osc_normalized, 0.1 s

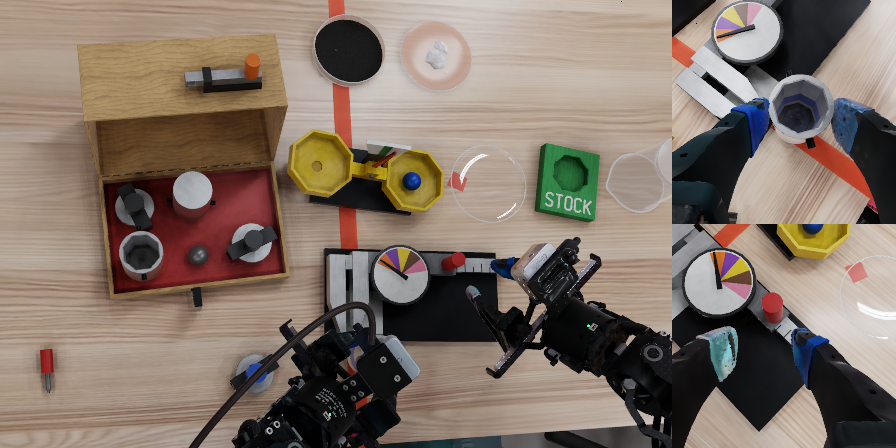R 255 -121 81, 53 48 -70, 68 -74 1, 33. L 178 0 73, 44 -63 -64, -81 -58 1, 40. Camera 152 207 873, 20 -20 -96, -4 -98 20

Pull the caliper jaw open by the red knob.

[0.005, 0.003, -0.004, 0.000, 0.000, 0.000, 0.29, 0.000, 0.000, 0.000, 0.000, 0.000, 0.000, 1.00]
